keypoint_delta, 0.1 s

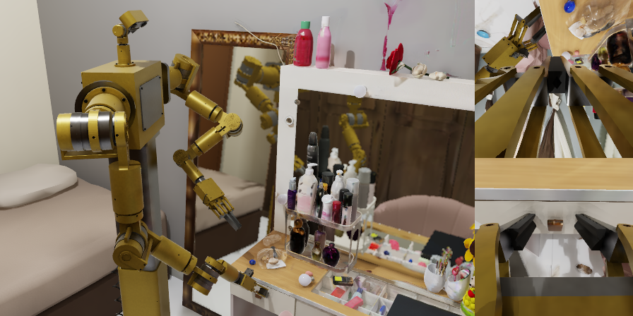R 79 1032 1347, 40 71 57, 82 0 -57, 60. L -3 817 1468, 63 57 -54, 65 0 76, 0. Camera 1104, 0 34 94, 100 0 0

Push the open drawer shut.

R499499501505501495498499500 L500500500503500503497500497
